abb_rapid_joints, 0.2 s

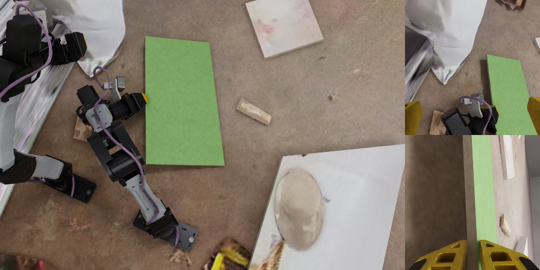R joints 55 121 75 -37 65 7, 342 55 68, 78 -47 -41, 21 -43 88, 11. L joints 3 80 121 -85 -6 -26, 286 210 415, 71 13 -70, 41 -88 25, 94. Camera -55 -325 1353, 27 12 -96, 41 -91 0
T_ROB_R: MoveAbsJ [55.5,120.7,74.8,-36.6,65.4,7.0], vmax, fine, tool0;
T_ROB_R: g_MoveTo 10.7;
T_ROB_L: MoveAbsJ [2.8,79.7,120.6,-85.4,-5.5,-25.6], vmax, fine, tool0;
T_ROB_L: g_MoveTo 93.8;

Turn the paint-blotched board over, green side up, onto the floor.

T_ROB_R: MoveAbsJ [54.7,122.3,72.7,-37.1,57.4,13.0], vmax, fine, tool0;
T_ROB_R: g_MoveTo 0.0;
T_ROB_L: g_MoveTo 94.4;
